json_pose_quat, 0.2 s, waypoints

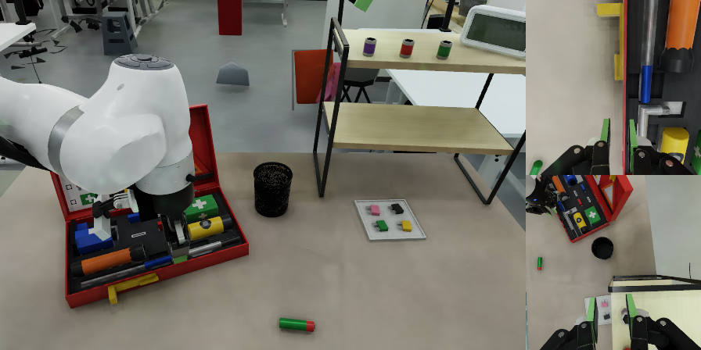R 582 -159 439, -1 43 -90, 100 0 -1, 38. L 349 148 76, 0 0 -100, 93 36 0, 19. Camera -83 26 582, 79 -4 -61, -2 -100 3
{"right": {"position": [0.582, -0.159, 0.439], "rotation": [0.159, -0.690, -0.690, -0.152], "gripper": 0.038}, "left": {"position": [0.349, 0.148, 0.076], "rotation": [0.001, 0.565, 0.825, 0.000], "gripper": 0.019}}

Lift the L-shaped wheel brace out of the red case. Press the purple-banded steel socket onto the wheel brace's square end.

{"right": {"position": [0.590, -0.181, 0.429], "rotation": [0.143, -0.701, -0.684, -0.145]}, "left": {"position": [0.375, 0.136, 0.074], "rotation": [-0.003, 0.565, 0.825, 0.000], "gripper": 0.020}}
